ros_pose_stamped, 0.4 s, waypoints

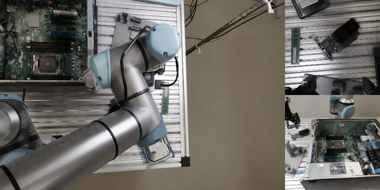R 330 283 141, 0 -3 -100, -100 10 0, 86. Camera 197 149 867, 20 7 -98, 98 -3 20
pose: {position: {x: 0.3303, y: 0.2833, z: 0.1408}, orientation: {x: 0.671, y: -0.741, z: 0.008, w: 0.011}}
gripper: {position: 0.0863}

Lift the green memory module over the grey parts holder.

pose: {position: {x: 0.4734, y: 0.2157, z: 0.0617}, orientation: {x: 0.668, y: -0.744, z: -0.002, w: 0.001}}
